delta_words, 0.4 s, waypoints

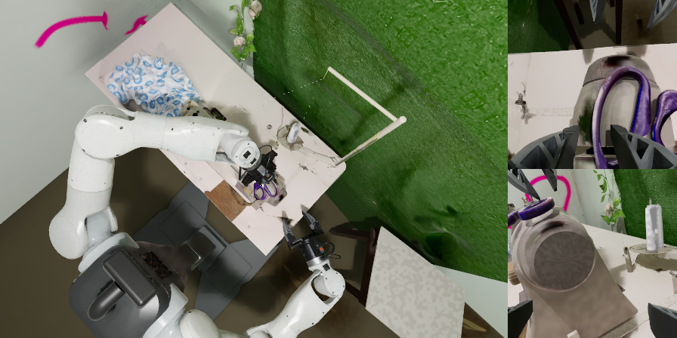R 161 988 1, -42 17 89, 89 28 37, 80. L 62 894 141, 42 87 -25, -70 13 -70, 23. Camera 1133, 1 98 19, 100 -1 0

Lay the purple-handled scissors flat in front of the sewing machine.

R right 0 tipaway 0 L right 2 down 7 near 3 ccw 1
